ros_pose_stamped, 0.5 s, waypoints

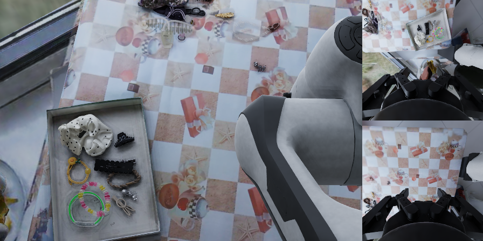R 349 -230 220, 0 0 -100, -100 -3 0, 84. L 335 300 328, 3 1 -100, -100 4 -2, 85. Camera 86 -73 952, 34 5 -94, 14 -99 0
right_pose: {position: {x: 0.3490, y: -0.2303, z: 0.2204}, orientation: {x: 0.718, y: -0.696, z: 0.001, w: 0.002}}
right_gripper: {position: 0.0841}
left_pose: {position: {x: 0.3355, y: 0.3003, z: 0.3280}, orientation: {x: -0.694, y: 0.720, z: -0.004, w: 0.014}}
left_gripper: {position: 0.0849}

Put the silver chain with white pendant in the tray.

right_pose: {position: {x: 0.3490, y: -0.2279, z: 0.2177}, orientation: {x: 0.718, y: -0.696, z: 0.000, w: 0.003}}
right_gripper: {position: 0.0843}
